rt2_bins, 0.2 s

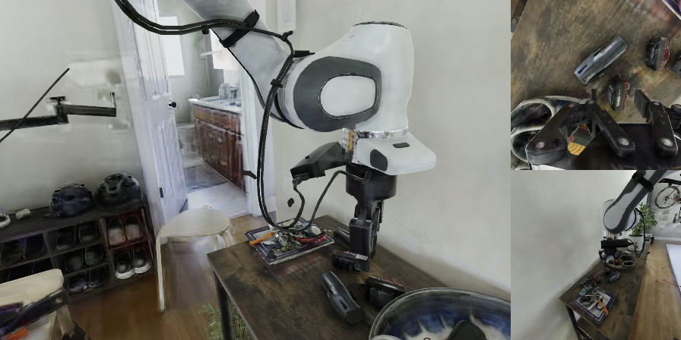R 630 -69 98, -1 1 -100, 83 55 0, 55. Camera 296 -387 404, 39 86 -32, 90 -44 -7

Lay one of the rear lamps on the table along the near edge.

0 136 128 124 127 127 126 95
